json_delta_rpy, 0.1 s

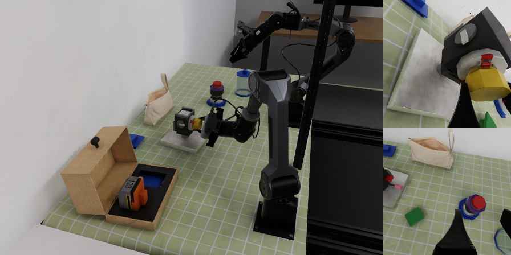R 269 -299 261, 70 3 -71, 14 -99 9, 53. L 318 3 90, 89 -39 -24, -8 -65 76, 40. Camera 0 1059 745, 27 -81 -52, -95 -32 0

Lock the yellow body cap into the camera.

{"right": {"grip": 0.54}, "left": {"position": {"x": 2.1, "y": -0.5, "z": 0.1}, "grip": 0.00}}
